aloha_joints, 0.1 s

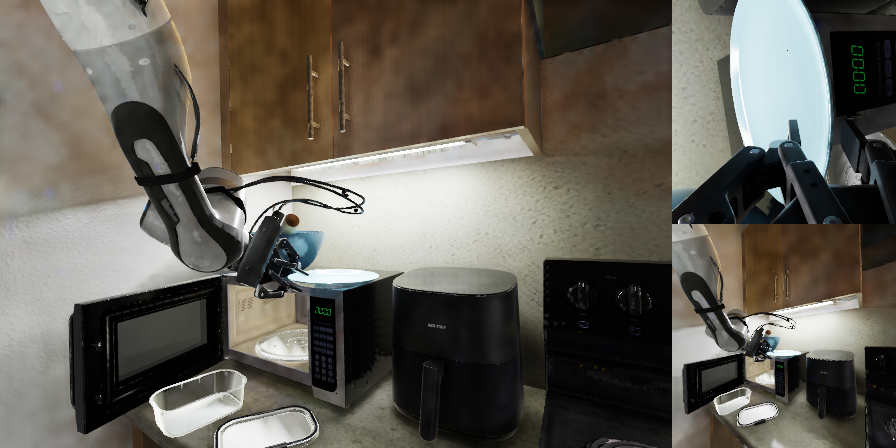R joints 16 5 -3 -127 -101 146 37, 665 64 298, 78 -40 -47, -42 22 -88, 36. Camera 6 -293 425, 93 37 0, 37 -93 -2
[0.274, 0.091, -0.061, -2.210, -1.771, 2.540, 0.638, 0.40]

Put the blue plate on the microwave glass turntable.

[0.275, 0.084, -0.061, -2.218, -1.771, 2.535, 0.637, 0.40]
